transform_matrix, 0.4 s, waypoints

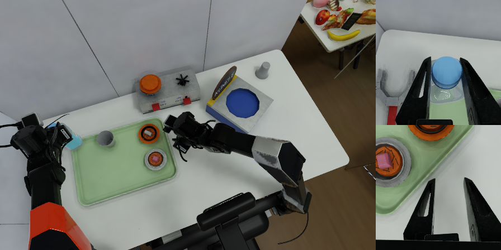R 353 -1 108, 47 38 -80, 65 -76 3, 29. L 494 384 192, 83 9 -55, 11 -99 1, 30. Camera 91 58 903, 34 -13 -93, -35 -94 0
right matrix: 0.594 0.652 0.472 0.353 0.531 -0.758 0.379 -0.001 0.605 0.026 -0.796 0.108; gripper: 0.029
left matrix: 0.545 0.107 0.832 0.494 0.064 -0.994 0.087 0.384 0.836 0.006 -0.549 0.192; gripper: 0.030

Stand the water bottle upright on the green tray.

right matrix: 0.670 0.422 0.611 0.390 0.338 -0.906 0.255 -0.131 0.661 0.036 -0.750 0.128
left matrix: 0.509 0.067 0.858 0.432 0.035 -0.998 0.057 0.360 0.860 0.001 -0.510 0.170; gripper: 0.000
